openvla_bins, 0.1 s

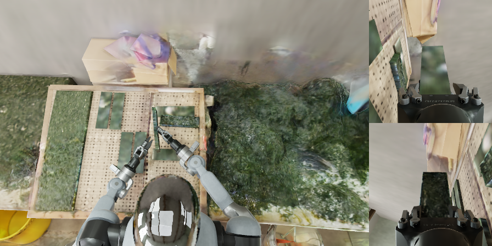R -152 22 1215, -73 -65 21, 1 29 96, 53. L -179 86 1193, 54 -81 24, -1 -29 -96, 72. Camera 1269, 2 -57 -82

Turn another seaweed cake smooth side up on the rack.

128 128 128 128 128 128 90 133 121 130 128 128 128 181
